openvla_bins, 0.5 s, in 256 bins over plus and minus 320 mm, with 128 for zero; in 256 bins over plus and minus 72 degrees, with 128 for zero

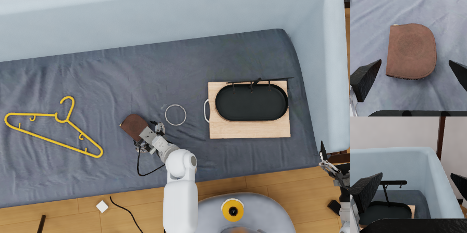R 502 69 1105, -16 -97 17, 99 -15 9, 97. L -133 57 1423, -53 -34 78, 65 -75 12, 97. Camera 1459, 0 -17 -99

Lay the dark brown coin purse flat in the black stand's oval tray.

128 128 128 128 128 128 255 119 122 141 128 128 128 255
